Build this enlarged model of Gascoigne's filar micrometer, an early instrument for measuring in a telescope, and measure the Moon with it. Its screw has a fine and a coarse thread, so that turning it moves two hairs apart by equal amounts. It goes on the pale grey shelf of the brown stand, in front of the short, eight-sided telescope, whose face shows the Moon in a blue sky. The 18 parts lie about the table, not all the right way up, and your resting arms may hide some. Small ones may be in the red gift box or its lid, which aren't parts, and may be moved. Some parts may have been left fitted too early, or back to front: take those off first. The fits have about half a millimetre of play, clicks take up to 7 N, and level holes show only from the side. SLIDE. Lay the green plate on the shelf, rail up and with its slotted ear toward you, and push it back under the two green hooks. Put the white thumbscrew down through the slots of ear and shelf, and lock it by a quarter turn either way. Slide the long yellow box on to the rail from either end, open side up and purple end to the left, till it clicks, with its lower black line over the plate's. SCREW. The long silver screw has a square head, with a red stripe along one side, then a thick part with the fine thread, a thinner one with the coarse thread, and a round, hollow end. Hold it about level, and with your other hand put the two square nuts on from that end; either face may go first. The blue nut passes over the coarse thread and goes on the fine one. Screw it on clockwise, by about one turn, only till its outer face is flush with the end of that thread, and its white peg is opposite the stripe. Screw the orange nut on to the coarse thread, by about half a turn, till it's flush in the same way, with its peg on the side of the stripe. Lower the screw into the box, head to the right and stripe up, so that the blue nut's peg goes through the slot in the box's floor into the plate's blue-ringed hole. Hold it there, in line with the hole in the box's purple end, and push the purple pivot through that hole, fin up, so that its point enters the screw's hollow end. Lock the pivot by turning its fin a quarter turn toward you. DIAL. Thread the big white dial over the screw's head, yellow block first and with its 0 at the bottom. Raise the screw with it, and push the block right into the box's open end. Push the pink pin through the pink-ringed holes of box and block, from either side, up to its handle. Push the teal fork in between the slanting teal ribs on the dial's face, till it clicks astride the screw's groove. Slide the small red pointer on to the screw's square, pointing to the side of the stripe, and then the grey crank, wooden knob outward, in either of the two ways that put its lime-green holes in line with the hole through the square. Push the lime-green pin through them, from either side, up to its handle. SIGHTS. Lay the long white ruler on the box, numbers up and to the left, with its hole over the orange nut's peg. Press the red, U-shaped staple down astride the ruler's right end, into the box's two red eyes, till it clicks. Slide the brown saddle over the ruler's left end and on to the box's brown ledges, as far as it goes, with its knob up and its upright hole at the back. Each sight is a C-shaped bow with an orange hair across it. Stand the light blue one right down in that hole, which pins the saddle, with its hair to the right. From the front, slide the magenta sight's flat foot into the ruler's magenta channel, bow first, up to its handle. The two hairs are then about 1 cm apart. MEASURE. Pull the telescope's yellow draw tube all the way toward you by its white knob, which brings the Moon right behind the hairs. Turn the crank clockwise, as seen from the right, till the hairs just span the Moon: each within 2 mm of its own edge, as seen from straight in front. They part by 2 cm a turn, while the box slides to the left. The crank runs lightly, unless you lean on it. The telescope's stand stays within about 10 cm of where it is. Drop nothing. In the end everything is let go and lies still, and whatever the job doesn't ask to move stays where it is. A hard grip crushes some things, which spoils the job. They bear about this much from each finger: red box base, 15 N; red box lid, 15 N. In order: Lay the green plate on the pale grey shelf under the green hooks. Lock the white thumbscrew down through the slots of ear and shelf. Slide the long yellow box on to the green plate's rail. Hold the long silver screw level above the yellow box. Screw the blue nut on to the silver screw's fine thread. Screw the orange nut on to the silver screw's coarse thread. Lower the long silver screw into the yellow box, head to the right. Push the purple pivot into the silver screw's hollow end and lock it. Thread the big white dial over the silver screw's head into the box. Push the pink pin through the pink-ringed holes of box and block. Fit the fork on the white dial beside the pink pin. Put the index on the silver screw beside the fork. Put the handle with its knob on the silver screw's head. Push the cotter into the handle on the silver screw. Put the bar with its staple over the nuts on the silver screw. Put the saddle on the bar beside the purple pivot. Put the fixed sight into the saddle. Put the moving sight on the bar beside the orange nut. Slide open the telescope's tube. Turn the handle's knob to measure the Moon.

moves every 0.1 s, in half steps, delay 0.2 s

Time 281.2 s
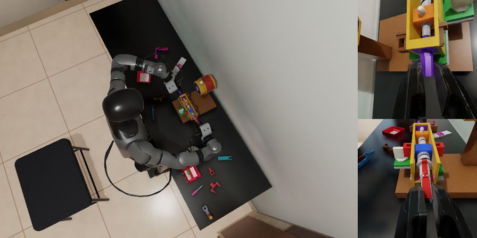C574 R522791329456530584589500546010e503760275 L503791367559569459420542457014e430746390

L500500500523500459490
L500500500523500459490
L500500500523500459490
L502500501523500459490
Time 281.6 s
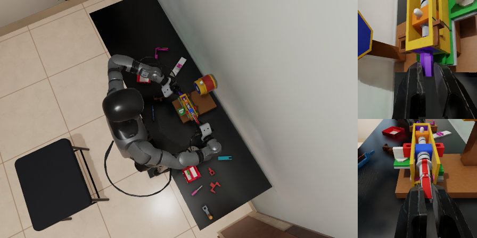C574 R522791329456530584589500546010e503760275 L503791367575558467433565464014e425747389

L502500501523500459490
L502500501523500459490
L500500500523500459490
L500500500523500459490e489536491
